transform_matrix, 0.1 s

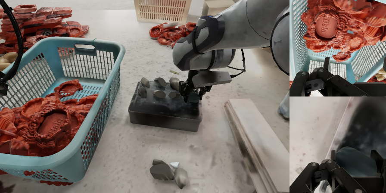R 617 -203 98, 0 0 -100, -17 99 0, 62. L 344 366 390, 47 1 -88, -2 100 0, 88. Camera -4 36 672, 75 -4 -66, -5 -100 0
right matrix: -0.985 -0.170 -0.004 0.617 -0.170 0.985 -0.004 -0.203 0.004 -0.003 -1.000 0.098; gripper: 0.062
left matrix: -0.883 -0.017 0.469 0.344 -0.015 1.000 0.009 0.366 -0.469 0.001 -0.883 0.390; gripper: 0.088

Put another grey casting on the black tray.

right matrix: -0.985 -0.171 -0.001 0.617 -0.171 0.985 0.001 -0.201 0.001 0.001 -1.000 0.101; gripper: 0.022
